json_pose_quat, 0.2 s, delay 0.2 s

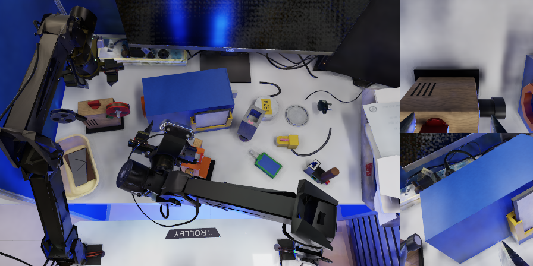R 286 58 173, 94 -4 -35, -18 -91 -37, 77. L 436 251 145, 8 0 -100, 11 -99 1, 62. Camera 7 -2 856, 37 -3 -93, -2 -100 3
{"right": {"position": [0.286, 0.058, 0.173], "rotation": [0.104, -0.801, 0.186, -0.560], "gripper": 0.077}, "left": {"position": [0.436, 0.251, 0.145], "rotation": [0.003, 0.998, 0.057, 0.038], "gripper": 0.062}}

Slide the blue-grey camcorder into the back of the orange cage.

{"right": {"position": [0.283, 0.000, 0.176], "rotation": [0.044, -0.832, 0.203, -0.514], "gripper": 0.076}, "left": {"position": [0.411, 0.231, 0.189], "rotation": [0.006, 0.992, 0.036, 0.118]}}
